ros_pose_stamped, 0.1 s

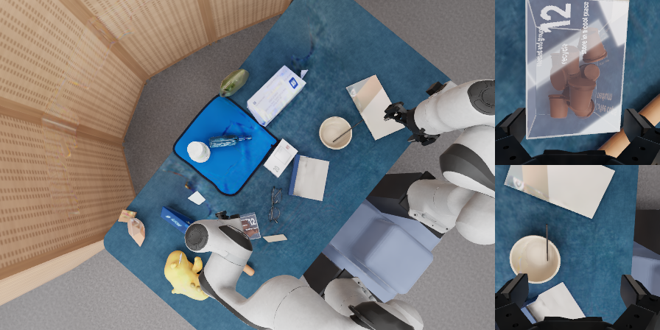R 331 -252 304, 0 -1 -100, -100 2 0, 85. L 493 336 78, -24 -5 -97, -79 59 17, 85. Camera 569 161 1167, 3 -4 -100, -76 -65 0
right_pose: {position: {x: 0.3311, y: -0.2524, z: 0.3039}, orientation: {x: 0.701, y: -0.713, z: 0.003, w: 0.003}}
right_gripper: {position: 0.0849}
left_pose: {position: {x: 0.4931, y: 0.3364, z: 0.0782}, orientation: {x: 0.453, y: -0.883, z: -0.034, w: 0.120}}
left_gripper: {position: 0.0849}

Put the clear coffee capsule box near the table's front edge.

left_pose: {position: {x: 0.4892, y: 0.3439, z: 0.0696}, orientation: {x: 0.462, y: -0.877, z: -0.049, w: 0.124}}
